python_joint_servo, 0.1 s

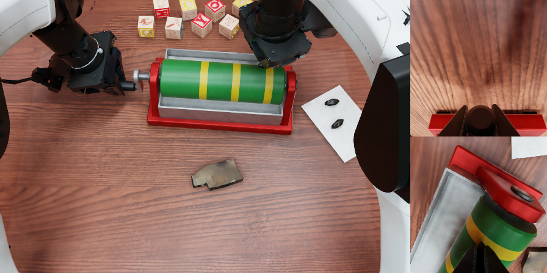R joints 23 125 115 -78 0 87, 399 -96 131, 2 1 -100, -91 -41 -2, 6. L joints -4 126 93 -55 21 -90, 412 154 39, -1 -37 -93, 100 -8 2, 18. Camera -2 2 715, 42 0 -91, 0 -100 0
right.servo_j([0.396, 2.175, 1.999, -1.370, -0.006, 1.516])
right.gripper.move(0.006)
left.servo_j([-0.074, 2.201, 1.616, -0.963, 0.375, -1.570])
left.gripper.move(0.018)

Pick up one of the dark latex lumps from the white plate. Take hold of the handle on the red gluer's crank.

right.servo_j([0.389, 2.173, 1.942, -1.355, -0.003, 1.518])
right.gripper.move(0.001)
left.servo_j([-0.072, 2.221, 1.603, -0.965, 0.377, -1.569])
left.gripper.move(0.014)
